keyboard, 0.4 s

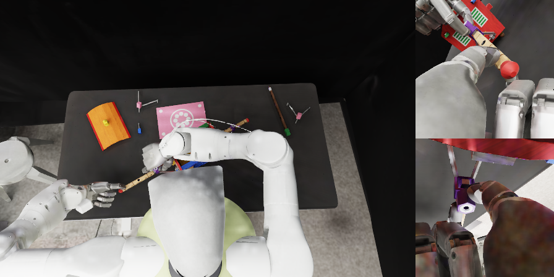R -192 1101 258, -9 99 -5, 100 9 1, 16, tips -39 -80 197, -36 -102 195, -20 -74 103, 1 -77 96, 20 -84 87. L -310 1121 188, 100 2 1, -2 100 -2, 13, tips -41 82 195, -40 103 195, -20 74 102, 0 76 96, 18 82 86. Camera 1217, 1 94 33, 100 -1 0

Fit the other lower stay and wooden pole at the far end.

R> x16 L> d5 w3 x13
